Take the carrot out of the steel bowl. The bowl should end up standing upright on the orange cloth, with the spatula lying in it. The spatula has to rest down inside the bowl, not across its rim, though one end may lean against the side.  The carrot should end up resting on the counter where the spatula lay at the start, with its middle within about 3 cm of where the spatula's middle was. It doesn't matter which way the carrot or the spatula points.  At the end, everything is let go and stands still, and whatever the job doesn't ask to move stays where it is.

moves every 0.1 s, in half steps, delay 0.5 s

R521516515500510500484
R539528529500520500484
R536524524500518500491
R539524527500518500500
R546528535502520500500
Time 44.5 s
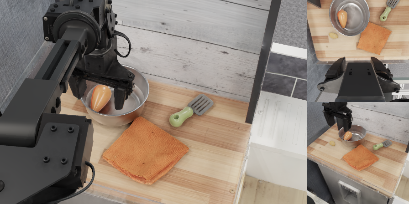C550 R480637366499600505405498531052

R553536536500524500500
R554540534498524500500
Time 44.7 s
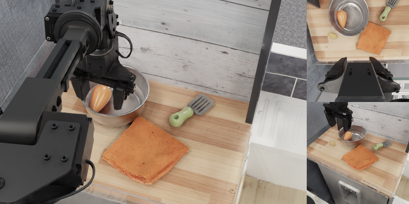C550 R482640368499600503406498535038

R555538537500526500500
R554538534500524498500
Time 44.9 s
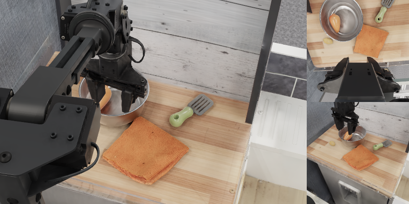C550 R485642370499600503408498539037

R554538534500524498500
R550534533500522498500
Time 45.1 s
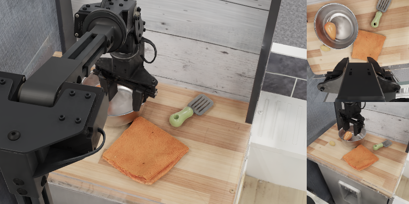C550 R490646373499600502412498547037

R545530528500518498500
R536522522500514500500
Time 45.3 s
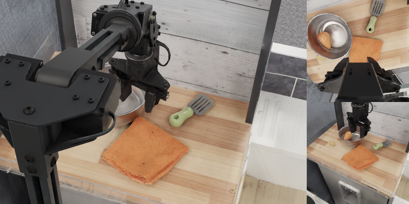C550 R493650375499600501415499552037

R529518519500512500500
R523514517500510498500
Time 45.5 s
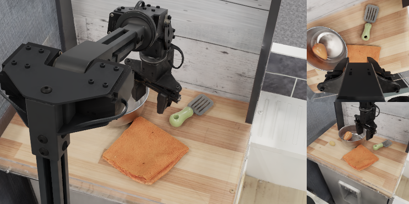C550 R499655379500600501420499560037

R519512514500508498500
R518510512502506498500
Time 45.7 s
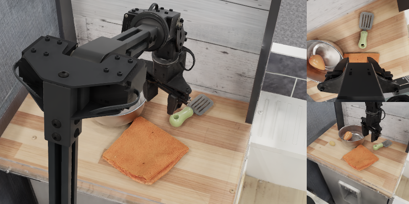C550 R503658382500600500424500565037

R516506510502506498500
R516504510502506498500
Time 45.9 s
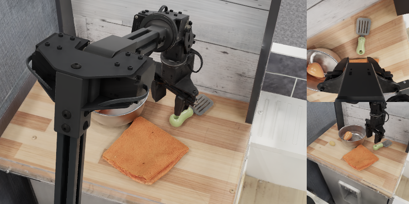C550 R506660384500600500427500568037

R514504511502504498500
R516506510503506497500
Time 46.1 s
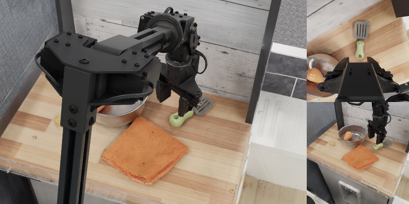C550 R507662385500600499428501570037

R512502509503504497500
R509498506
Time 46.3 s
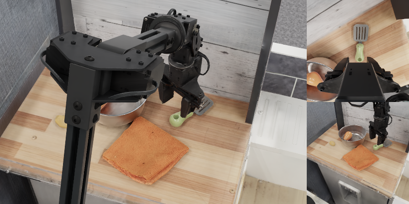C550 R508664385499600499430501571037

R507494506
R507494506
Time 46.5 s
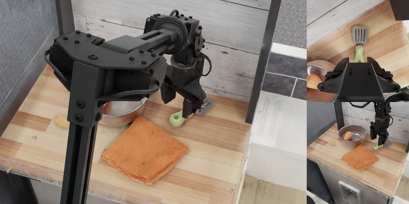C550 R509664386499600499430501572037

R505494505
R505494505
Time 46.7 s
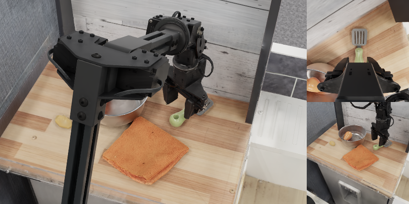C550 R509666386500600498431501573037

R505496503
R503496503
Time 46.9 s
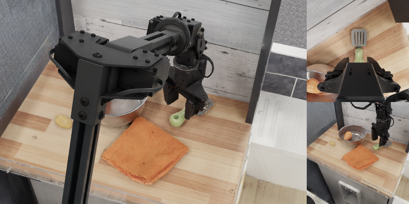C550 R509666386500600499432501573037

hold
hold
hold
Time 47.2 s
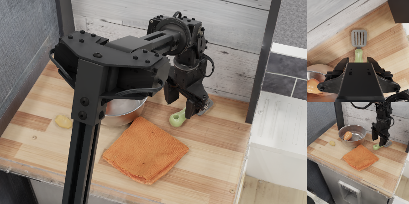C550 R510665387500600499431501573037

R496522499500502502500
R493542496499502504500
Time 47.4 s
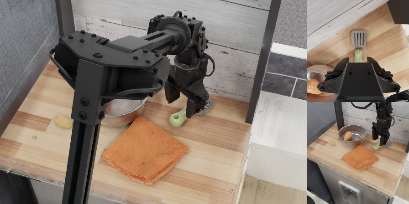C550 R510665387501600499432501573037

R492540492497502505500
R492530490495502505500
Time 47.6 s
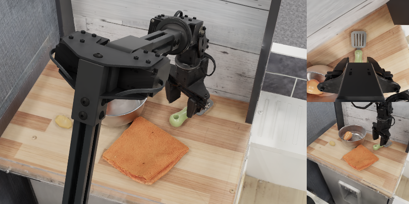C550 R510665387501600500432501573037

R494526490
R494520490497500503472
R494512490497500503472
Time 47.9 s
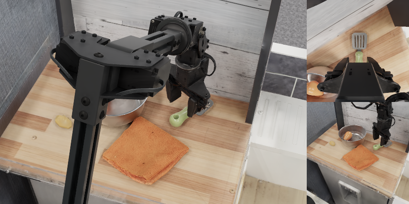C550 R511667388502600502432500573037

R494508490497502503483
R493508492497502503491
